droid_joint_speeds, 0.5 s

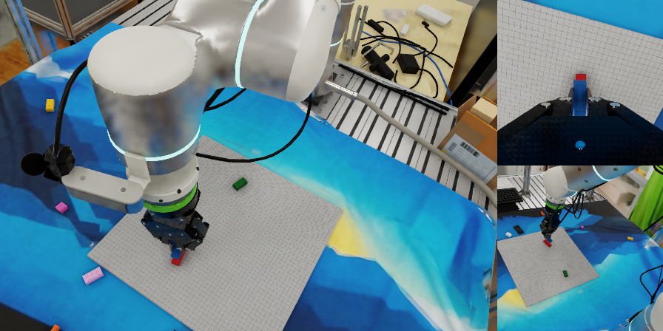R joints 9 -34 0 103 3 46 -6, 624 5 54, 0 0 -100, 21 -98 0, 15. Camera 845 200 689, -57 -22 -79, -48 87 10

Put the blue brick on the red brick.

[0.00, -0.05, 0.00, 0.00, 0.01, 0.05, -0.01, 0.96]
